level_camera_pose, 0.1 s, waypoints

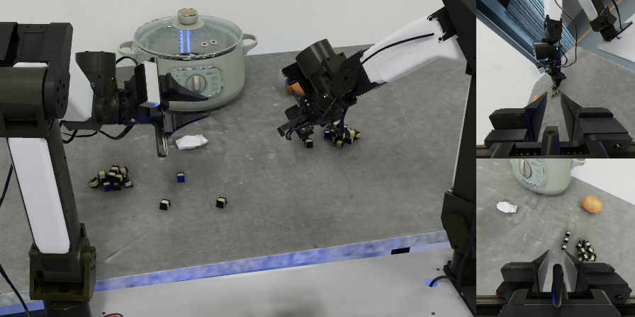R 125 670 1179, -23 73 65, 84 -19 51, 26. L -60 565 1055, 92 19 35, 12 70 -71, 25. Camera 748, 0 53 85, 100 0 0
R531668545477573565584481551026 L485641514592519535512570429025

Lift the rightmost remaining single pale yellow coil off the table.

R529667542477577559577477560027 L485641513592521534514561422026
